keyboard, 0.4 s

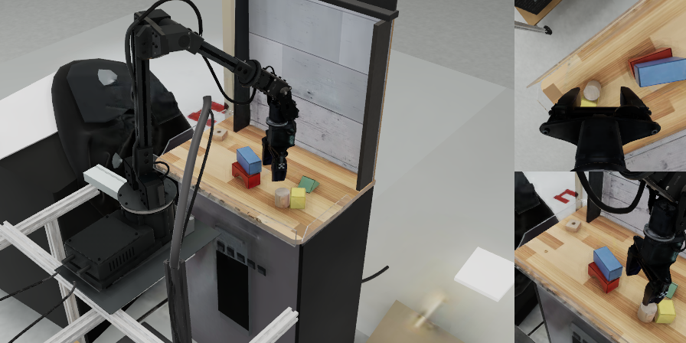R 28 731 1028, -6 99 -9, -24 7 97, 52. Camera 810, 0 59 81, 100 0 0

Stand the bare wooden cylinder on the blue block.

> d6 f10 s10 i2 e7 l2
